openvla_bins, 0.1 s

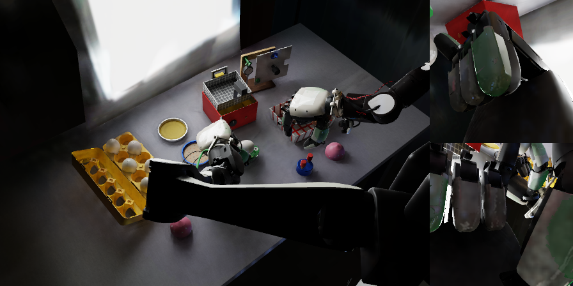R 222 -13 1103, -41 82 41, 78 55 -31, 39, tips 36 103 79, 40 38 84, 23 72 13, 39 70 1, 56 70 -11. L 70 19 1147, 76 3 65, -45 -70 56, 34, tips 24 -103 76, 22 -42 80, 15 -74 14, 32 -74 2, 48 -75 -9. Camera 959, 0 -63 -78

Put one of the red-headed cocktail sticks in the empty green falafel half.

134 134 127 116 132 145 102 128 128 128 128 128 128 128 128 128 128 128 128 128 128 128 128 128 128 128 127 129 0 128 128 128 128 128 128 128 128 128 128 128 128 128 128 128
